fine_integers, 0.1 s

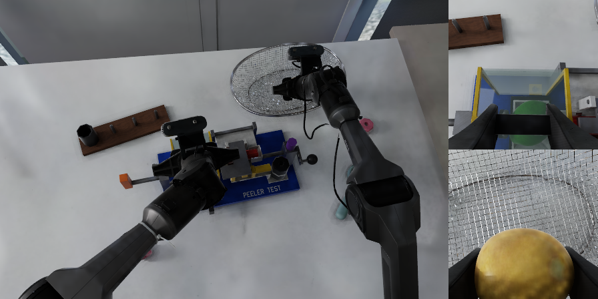R 608 -223 69, 52 0 -86, 3 -100 1, 62. L 403 50 172, 60 10 -79, 15 -99 -1, 40. Camera 84 9 893, 41 -3 -91, -7 -100 0
60847,-22332,6940,30222,472,8395,6207,40266,4955,17160,-29137,-2147,-9907,3999

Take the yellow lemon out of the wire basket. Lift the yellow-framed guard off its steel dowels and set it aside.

55032,-24549,10351,30408,552,8045,5108,39815,6927,19502,-29201,-2161,-9868,2884
